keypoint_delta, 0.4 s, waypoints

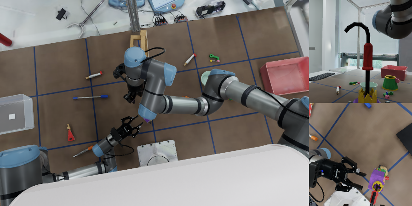R -98 920 194, -8 95 -29, 63 27 73, 48. L -100 1151 105, 80 -1 60, 59 -2 -80, 48. Camera 1347, -1 98 18, 100 1 0

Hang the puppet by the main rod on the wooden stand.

R600522506490511540453497529 L500500500497500504503500496
